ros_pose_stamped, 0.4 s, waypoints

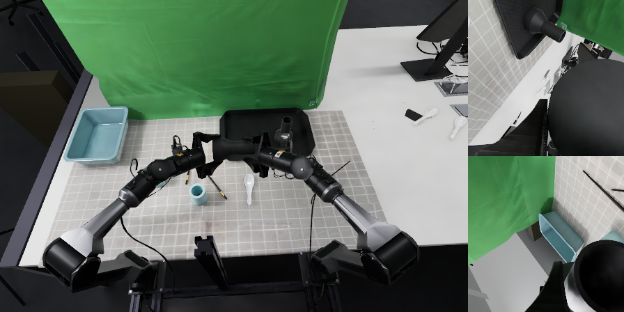R 306 -67 290, 62 64 -45, -59 0 -81, 65. L 308 31 296, 58 -71 -40, 57 1 82, 80. Camera -146 -21 950, 55 0 -84, -4 -100 -2
right_pose: {position: {x: 0.3057, y: -0.0670, z: 0.2902}, orientation: {x: -0.702, y: 0.483, z: -0.086, w: 0.516}}
right_gripper: {position: 0.0652}
left_pose: {position: {x: 0.3082, y: 0.0309, z: 0.2962}, orientation: {x: 0.702, y: 0.455, z: 0.061, w: 0.544}}
left_gripper: {position: 0.0803}

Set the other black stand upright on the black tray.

right_pose: {position: {x: 0.3086, y: -0.0664, z: 0.2949}, orientation: {x: -0.696, y: 0.485, z: -0.090, w: 0.522}}
right_gripper: {position: 0.0000}
left_pose: {position: {x: 0.3076, y: 0.0309, z: 0.2959}, orientation: {x: 0.704, y: 0.453, z: 0.060, w: 0.543}}
left_gripper: {position: 0.0399}
